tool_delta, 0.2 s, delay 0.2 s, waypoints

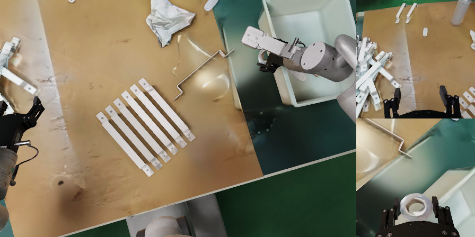R 293 723 236, -12 93 36, 34 -30 89, 56. L -342 601 69, -11 59 80, 99 0 14, 70. Camera 874, 4 100 6, 100 -4 0

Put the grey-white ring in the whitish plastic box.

R459535501496498510459 L500500500500500500501
